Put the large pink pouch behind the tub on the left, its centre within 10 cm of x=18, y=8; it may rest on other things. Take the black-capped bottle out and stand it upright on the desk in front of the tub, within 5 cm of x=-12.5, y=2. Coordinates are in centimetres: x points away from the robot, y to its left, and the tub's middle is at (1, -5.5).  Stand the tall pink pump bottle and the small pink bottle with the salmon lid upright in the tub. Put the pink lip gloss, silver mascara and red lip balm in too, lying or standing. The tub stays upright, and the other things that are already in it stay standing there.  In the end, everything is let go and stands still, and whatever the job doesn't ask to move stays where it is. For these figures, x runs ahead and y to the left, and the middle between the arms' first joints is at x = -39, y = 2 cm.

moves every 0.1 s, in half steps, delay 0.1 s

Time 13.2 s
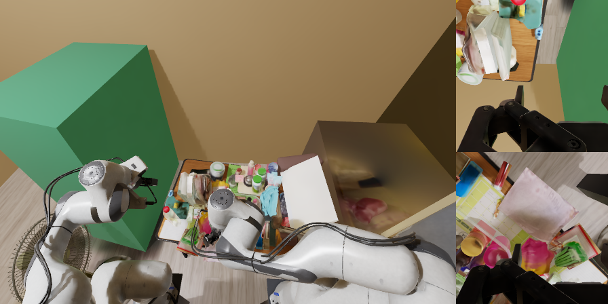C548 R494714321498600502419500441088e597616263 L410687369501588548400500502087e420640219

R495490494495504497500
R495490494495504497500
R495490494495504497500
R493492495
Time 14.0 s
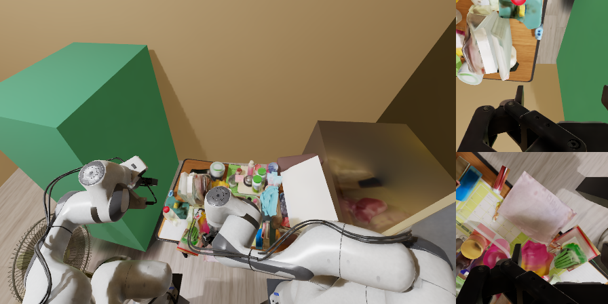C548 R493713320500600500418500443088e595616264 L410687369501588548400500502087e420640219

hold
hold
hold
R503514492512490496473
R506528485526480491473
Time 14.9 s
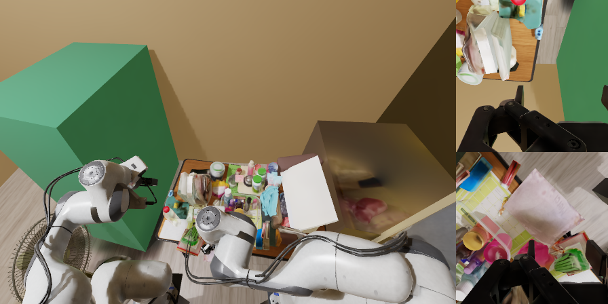C548 R493719315507598517427517433060e594616262 L410687369501588548400500502087e420640219

R512556489546466491500
R512554489546466491500
R514554488544466489500
R512554486544464489500
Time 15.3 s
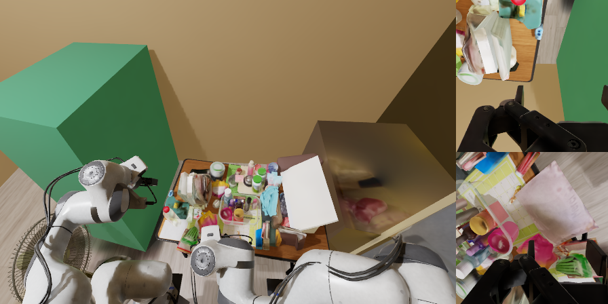C548 R494726312510591539440537429060e592616259 L410687369501588548400500502087e420640219

R509554487542464488500
R508556486544464487500
R506558487542464486500
R505558486541464487500
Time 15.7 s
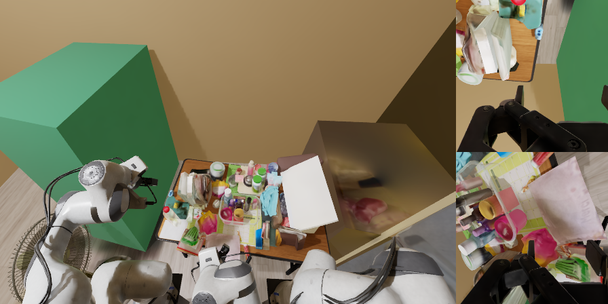C548 R495733308509580560456557431060e589616256 L410687369501588548400500502087e420640219

R504560488539464486500
R505560489538466485500
R507562490539466483500
R509560491540468482500
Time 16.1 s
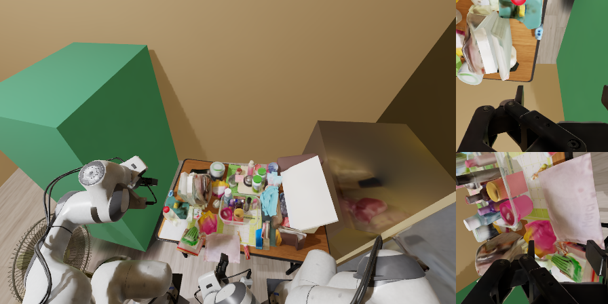C548 R495740305501565576471573438060e581615256 L410687369501588548400500502087e420640219

R508562489538468480500
R504564483538468480500
R499568480535468481500
R496574478534470480500
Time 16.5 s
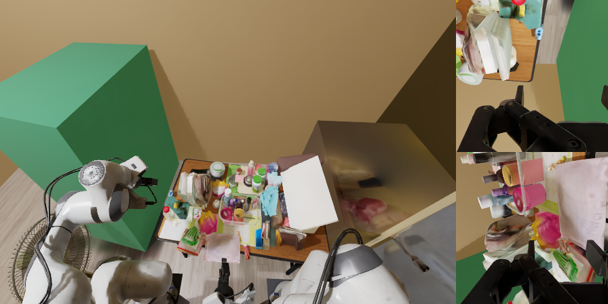C548 R497745303492544589486588455060e563616262 L410687369501588548400500502087e420640219

R495594477529472479500
R497614476529472479500e232620612
R501632481521478481500
R506640492514486483500
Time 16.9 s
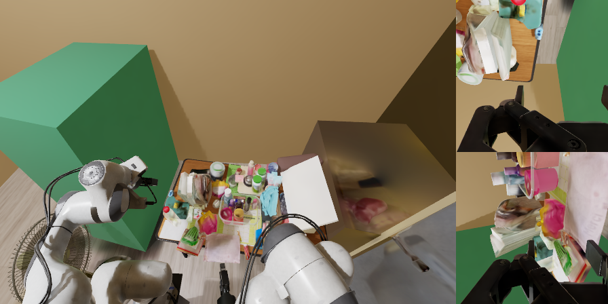C548 R496754300481529594498596471060e535624275 L410687369501588548400500502087e420640219

R506624502509492487500
R502610526504496491500
R497594542503496492500
R498568540501496496500
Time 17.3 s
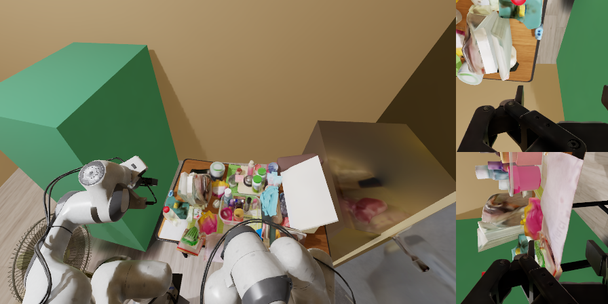C548 R496770302480526595502597474060e514640281 L410687369501588548400500502087e420640219

R497542549
R497524549
R498512552
R502508543496498495500
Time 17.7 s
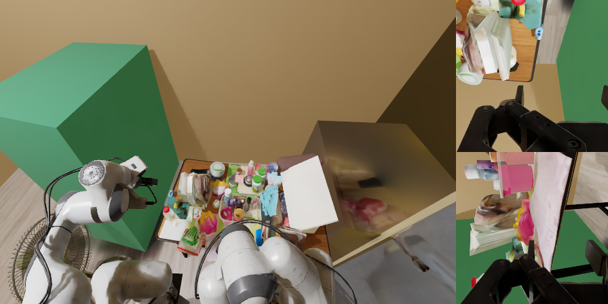C548 R495775308479524595502597476060e510645284 L410687369501588548400500502087e420640219

R506508541496498495500
R506506536495498494500
R507506535495496494500e520478507
R507506532495496494500e521476505
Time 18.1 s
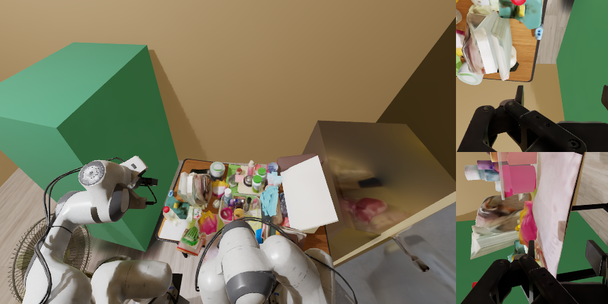C548 R494775313480523595501597477060e510645286 L410687369501588548400500502087e420640219

R508504530493496493500
R508502527493494493500
R508502527493494493500
R509502526493494493500
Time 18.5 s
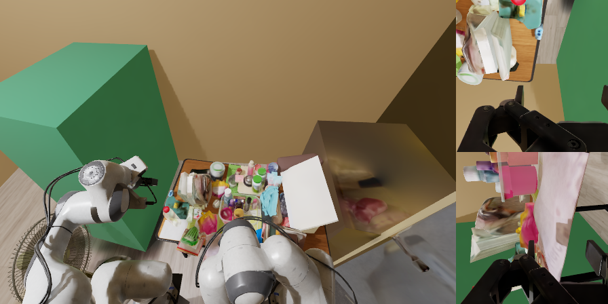C548 R494775316480523595500597477060e511645286 L410687369501588548400500502087e420640219

R512502521493494493500
R513502516491496491500
R514504512491496491500
R512504511492496490500
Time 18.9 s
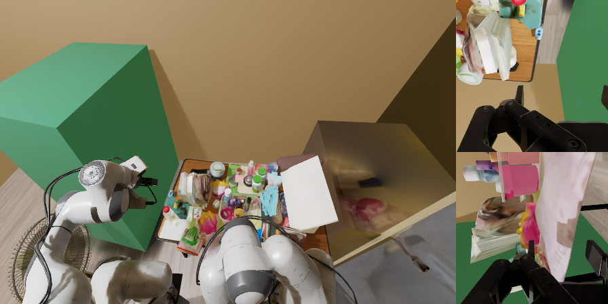C548 R493775317480523595500597477060e511645287 L410687369501588548400500502087e420640219

R513502509494494491500
R513504509494494491500
R511502508494496491500
R508500506495498494500
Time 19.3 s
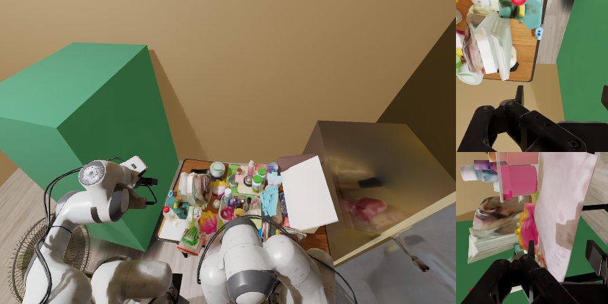C548 R495776318480525595503597475060e512643287 L410687369501588548400500502087e420640219

R502498504
hold
hold
R500504497
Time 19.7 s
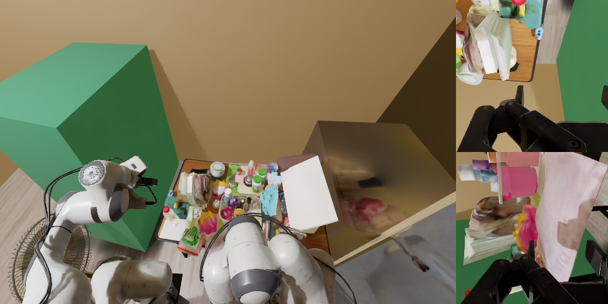C548 R495775319479527594505596474060e514641287 L410687369501588548400500502087e420640219

R500504497
R500504497
R500504497
R500504497
R500504497
R500504497
R500504497502500501460
R500506497502500501460
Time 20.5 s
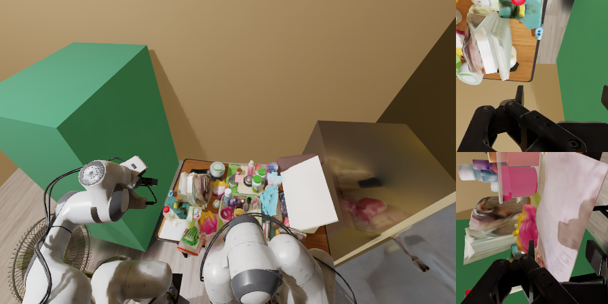C548 R495775319479527594505596474058e514641287 L410687369501588548400500502087e420640219

R500504497502500501460
R497502498502500501460
R496500499502500501461
R496498499502500501470
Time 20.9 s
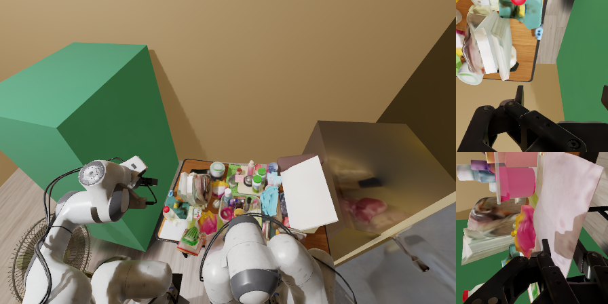C548 R495776318480527594505596473022e514642287 L410687369501588548400500502087e420640219

R497496500502500501479
R499496502502500501485
R500496500502500501485
R500496500502500501485
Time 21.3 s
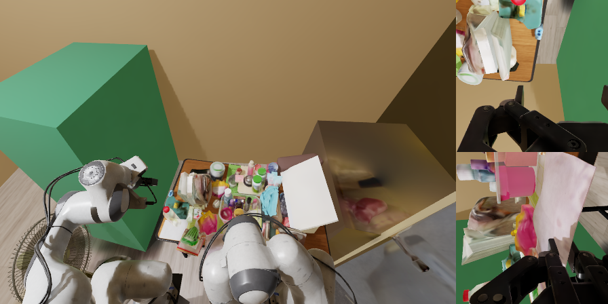C548 R495776319480527594505596474016e514642287 L410687369501588548400500502087e420640219

hold
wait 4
R501452488
R498406479
R496358485496500499490
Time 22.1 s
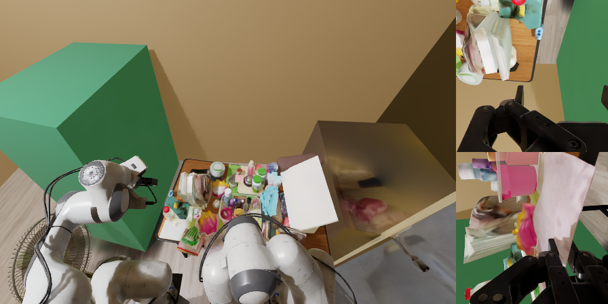C548 R494774317480526594503597474016e518638286 L410687369501588548400500502087e420640219

R493324500495498497490
R501354516493498495490
R506348541489504495490
R512348552483510493490
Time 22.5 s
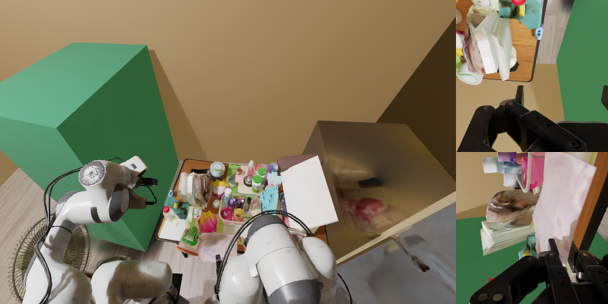C548 R491755315480530593503595470016e538623277 L410687369501588548400500502087e420640219

R510340566473518493490
R508368555481512496490
R503358561478512499490
R510362566471518499490
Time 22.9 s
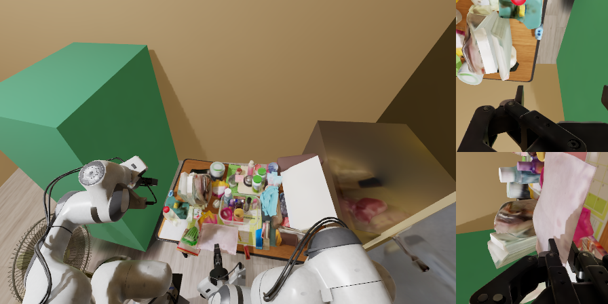C548 R489737322490541591501591459016e567614265 L410687369501588548400500502087e420640219

R513360575463524496490
R511364589466530503490
R506376595471534509490
R508408596478538514490
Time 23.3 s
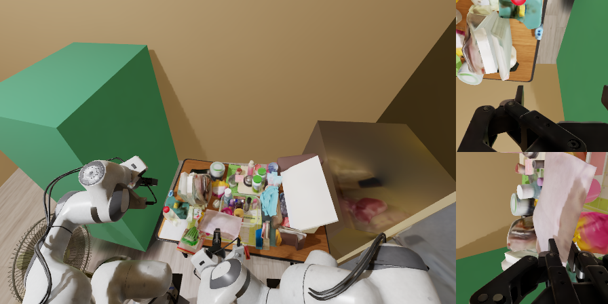C548 R491717334504555584491584446016e584615258 L410687369501588548400500502087e420640219

R511436596485540514490
R514462578490532510490
R512470577491534509490
R512472580493536510490
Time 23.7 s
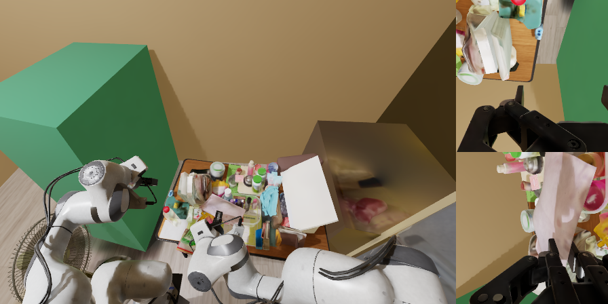C548 R493708346514560579474579444016e584615259 L410687369501588548400500502087e420640219

R508472572494534508490
R507470576495536511490
R507470581495540514490
R505474572496536512490
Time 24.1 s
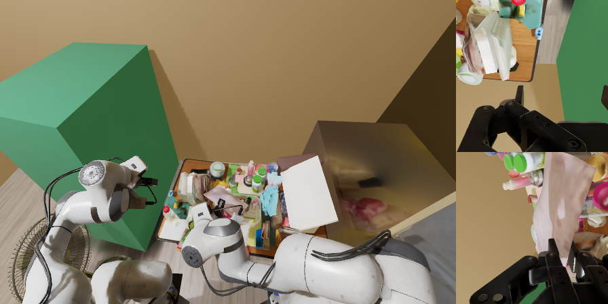C548 R496704357524562574460576449016e580614263 L410687369501588548400500502087e420640219

R505472579495538514490
R504472584494540515490
R504474574495534514490
R501476582495536514490
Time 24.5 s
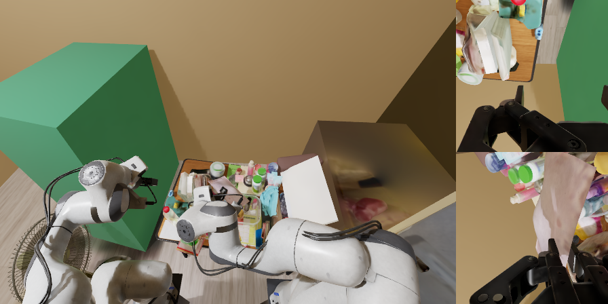C548 R498700368532565568446572456016e574613268 L410687369501588548400500502087e420640219

R499478588497540515490
R497484577496536512490
R492490585495538514490
R487494591494540515490
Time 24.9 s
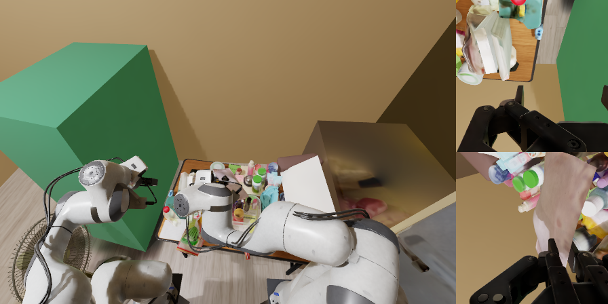C548 R499697378539568562435568467016e568613275 L410687369501588548400500502087e420640219

R486496583495536514490
R481500589495536514490
R478506594495538514490
R478506590495536514490
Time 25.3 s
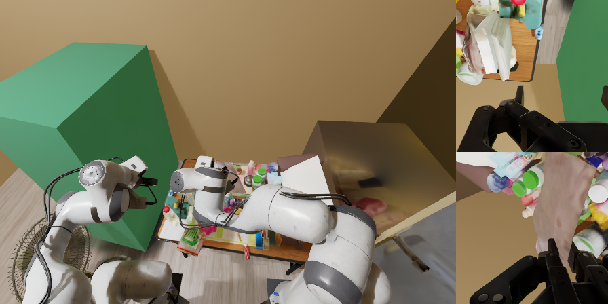C548 R498697390545572553425563478016e560615285 L410687369501588548400500502087e420640219

R476508596494538515490
R474510599496538517490
R475508595496536517490
R475508598496538517490
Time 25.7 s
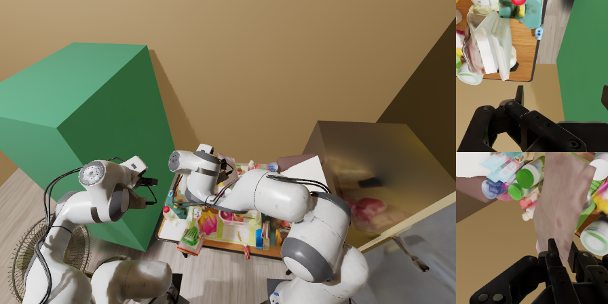C548 R496699402548576544418557492016e552619296 L410687369501588548400500502087e420640219

R473508601496540517490
R475506595494536515490
R472516598496540517490
R472526598495542518490
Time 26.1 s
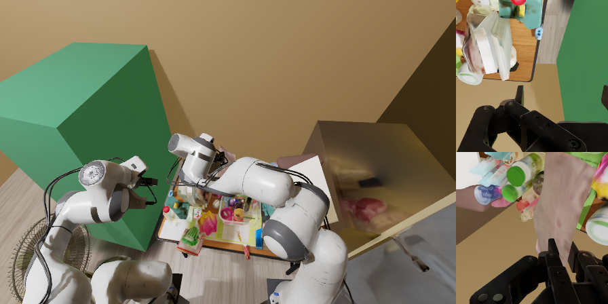C548 R494701414550579535415551507015e544627308 L410687369501588548400500502087e420640219

R476524583496536517490
R476546572496536517490
R479562558496538519490
R481560545496536517490
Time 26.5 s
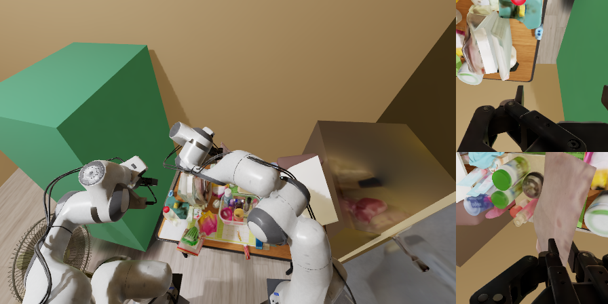C548 R491708423550583524414546522015e538637318 L410687369501588548400500502087e420640219

R486568534496534517490
R487574525497532515490
R489582519498532516490
R493558517498522513490
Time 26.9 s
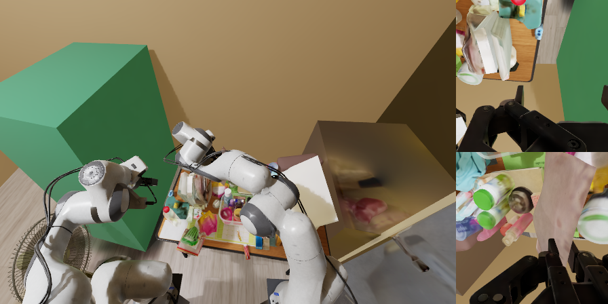C548 R490720426549586515416541535015e534645325 L410687369501588548400500502087e420640219

R495560518499516512490
R493564520501512513490
R493554517502510511490e495520511
R496560517500506510490e495518511
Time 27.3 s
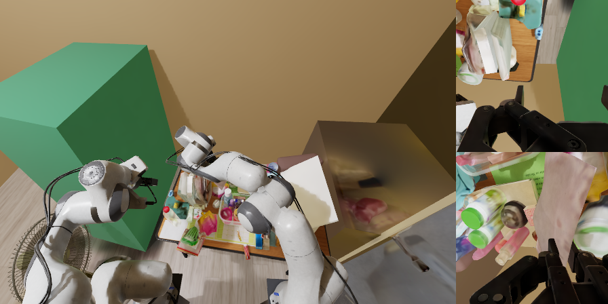C548 R489731426548587511418540541015e533649328 L410687369501588548400500502087e420640219

R498558513501504508490
R499554512501502506490
R499536509
R499530509
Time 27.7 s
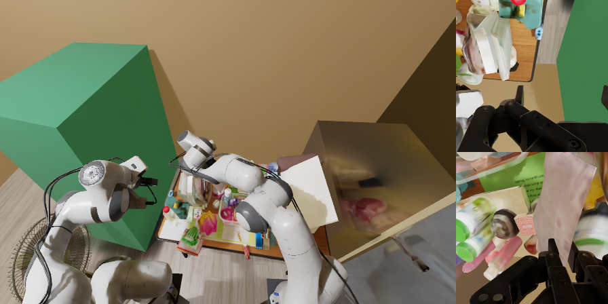C548 R489739427547588510418539542015e532652329 L410687369501588548400500502087e420640219

R499524509
R500522510503500507490
R500520510504500505490
R501518508
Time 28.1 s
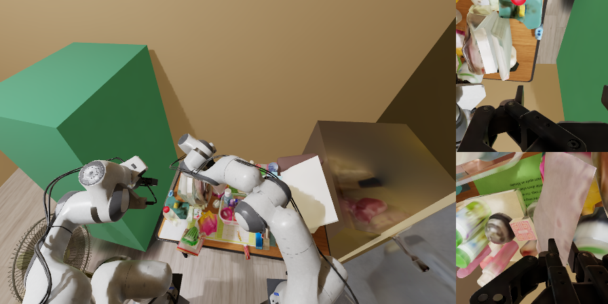C548 R489744427546588510418539542015e532654330 L410687369501588548400500502087e420640219

R501516508
R501514508
R503514510
R502510511
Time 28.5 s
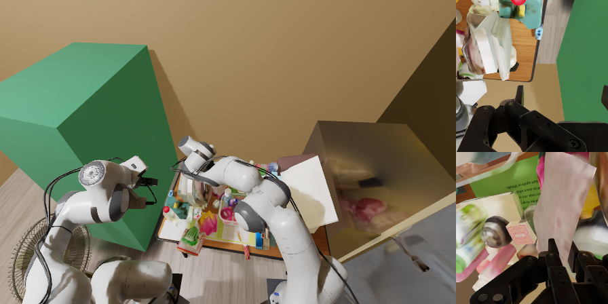C548 R489747426546588510418539542015e531654330 L410687369501588548400500502087e420640219

R502504511
R502500511
R502496511
R502494511
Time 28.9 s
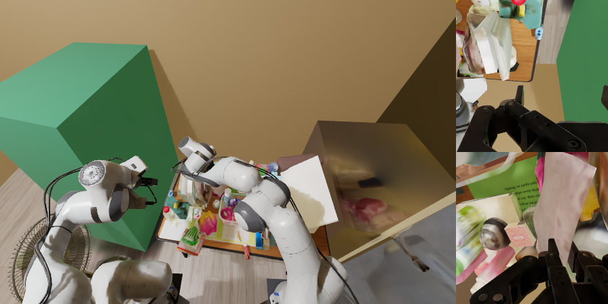C548 R489748427546588510418538542015e531655331 L410687369501588548400500502087e420640219

R504494508
R502496504
R501496498
R501496496
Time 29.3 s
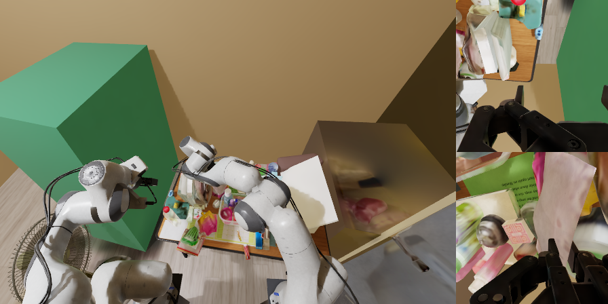C548 R489748428545588511417537543015e531655331 L410687369501588548400500502087e420640219

R501496496
R501496496
R502496497
R502498497
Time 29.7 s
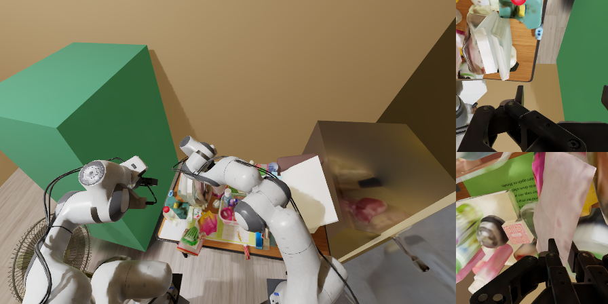C548 R489748428545589511417537543015e532654330 L410687369501588548400500502087e420640219

hold
hold
hold
hold
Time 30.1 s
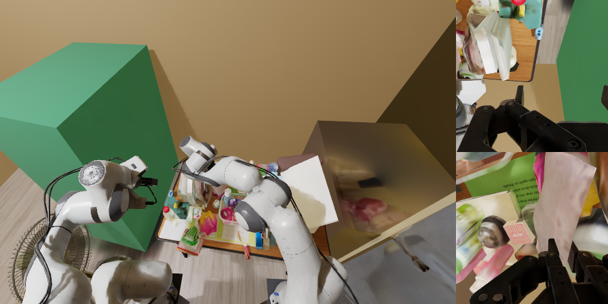C548 R489748427545589511417537543015e532654330 L410687369501588548400500502087e420640219

hold
R499500502499500502535
R499500502499500502535
R500500503500500500535
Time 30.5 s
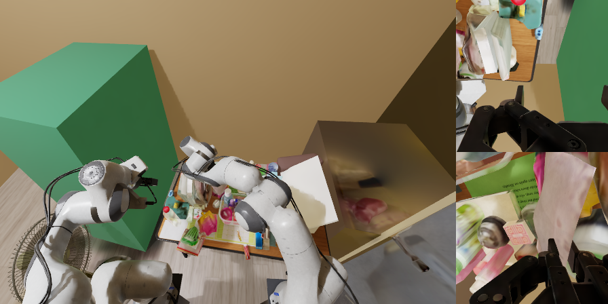C548 R489748427545589511417536543025e532654330 L410687369501588548400500502087e420640219

R500500503500500500526
R500500503498500499518
R500500503498500499509
hold
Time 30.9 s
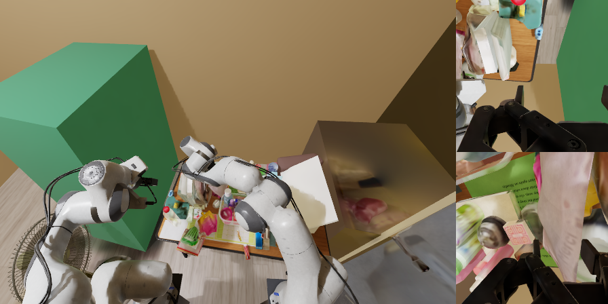C548 R489747427545589511417536543051e532654330 L410687369501588548400500502087e420640219

hold
hold
hold
hold
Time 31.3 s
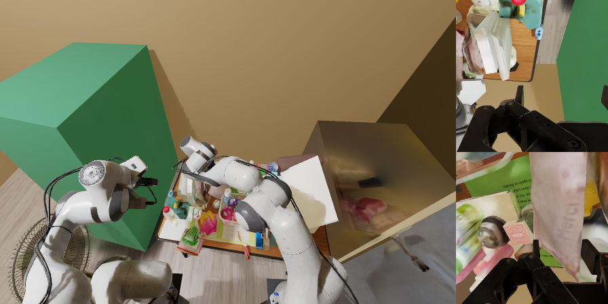C548 R489747427545589511417537542051e532654330 L410687369501588548400500502087e420640219

hold
hold
R497504500
R497506500
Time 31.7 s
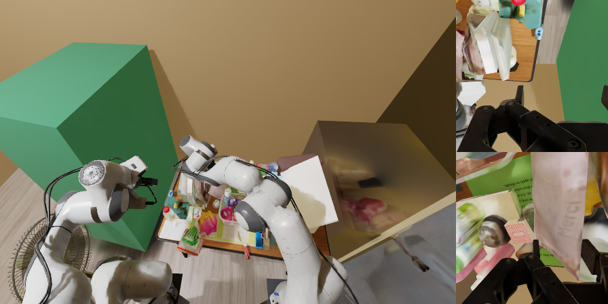C548 R489747428545589510417537542051e532654330 L410687369501588548400500502087e420640219

R497504500
hold
hold
hold
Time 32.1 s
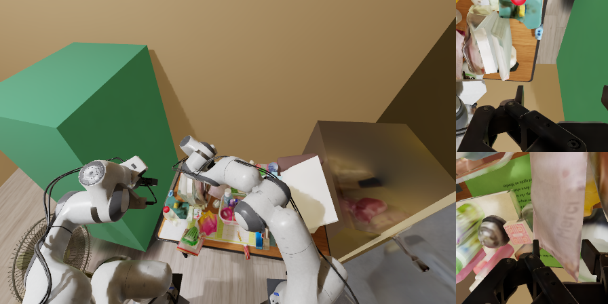C548 R489748428545589510418537543051e531655331 L410687369501588548400500502087e420640219

hold
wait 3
R480458493
R462416488
R485388472501506508500
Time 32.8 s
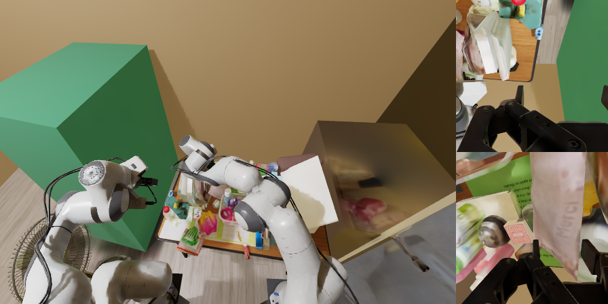C548 R488744427545589510418538542051e532653330 L410687369501588548400500502087e420640219

R517378458501512516500
R556396449501516520500
R585416442501518520500
R598438437501518520500
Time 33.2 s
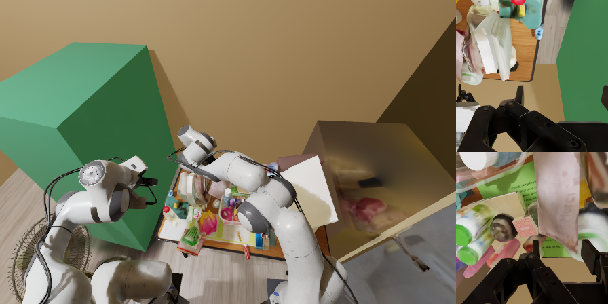C548 R489728424538592507417531547051e536645326 L410687369501588548400500502087e420640219

R575466445502514514500
R572480436503514517500
R569488426505516518500
R576490419505520521500
